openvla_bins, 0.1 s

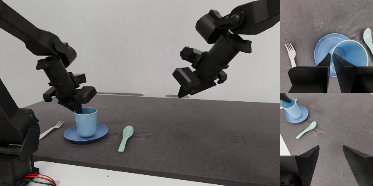R 141 1 575, -41 65 64, 76 -14 63, 52. L -212 63 665, 26 81 53, 89 1 -45, 4. Camera 289, 0 -98 -21

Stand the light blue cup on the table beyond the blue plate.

128 128 128 128 128 128 154 128 124 127 128 128 128 0
